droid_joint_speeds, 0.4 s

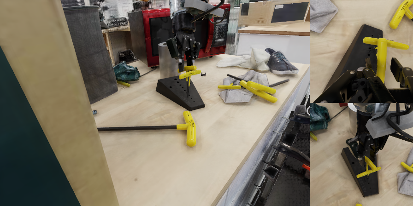R joints 13 15 -8 -110 22 108 2, 525 131 110, -30 31 -90, 19 95 26, 36. Camera 207 577 293, 64 -59 -50, -71 -70 -8

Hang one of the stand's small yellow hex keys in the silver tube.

[0.00, 0.00, 0.00, 0.00, 0.00, 0.00, 0.00, 0.58]
